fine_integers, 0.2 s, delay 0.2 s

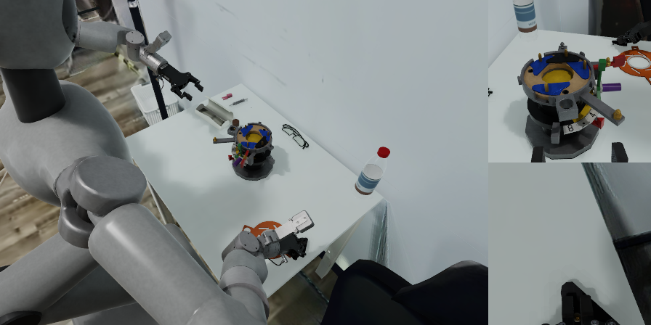R 392 -379 27, 78 -17 -60, -22 -97 -2, 5. L 397 169 247, 28 -91 -31, -96 -29 0, 50. Camera 21 -565 878, 39 49 -78, 78 -63 0
39209,-37932,2720,27199,-3184,13597,502,39690,16940,24735,16829,-12469,12317,5000

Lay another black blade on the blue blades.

39736,-35828,9384,27430,-2477,13649,0,39691,16940,24738,16835,-12487,12318,5026
